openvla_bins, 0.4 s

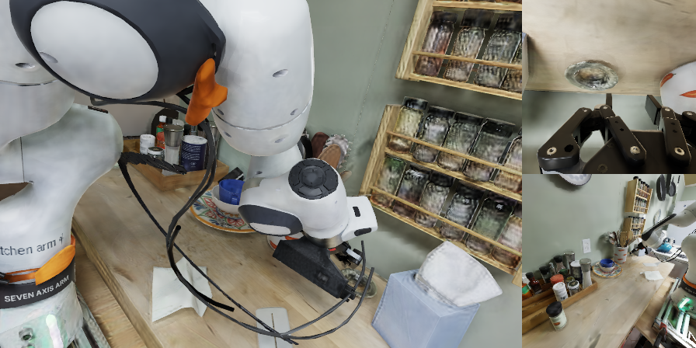R 170 188 749, 28 53 80, -75 -40 53, 49. Camera 495, 17 -91 -37

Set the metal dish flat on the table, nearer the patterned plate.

129 128 127 128 129 127 143
